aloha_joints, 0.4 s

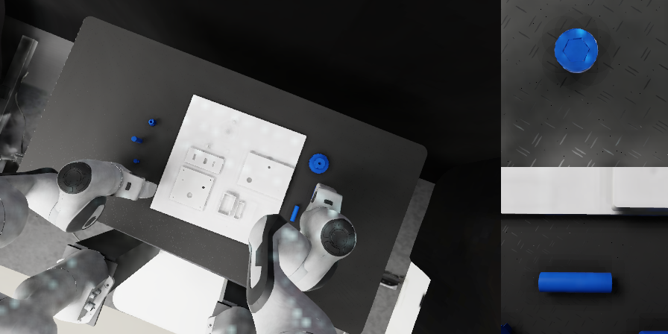R joints 10 10 -18 -154 11 163 -63, 405 -322 83, 0 0 -100, 100 0 0, 77. L joints -4 17 1 -166 11 183 32, 319 222 18, -1 0 -100, 0 -100 0, 60. Camera 448 -132 910, 4 2 -100, 35 -94 0
[-0.064, 0.292, 0.022, -2.895, 0.189, 3.187, 0.556, 0.77, 0.177, 0.169, -0.317, -2.680, 0.188, 2.838, -1.102, 0.98]

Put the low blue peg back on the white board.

[-0.063, 0.292, 0.021, -2.895, 0.189, 3.187, 0.556, 0.77, 0.176, 0.184, -0.315, -2.667, 0.192, 2.834, -1.104, 1.00]
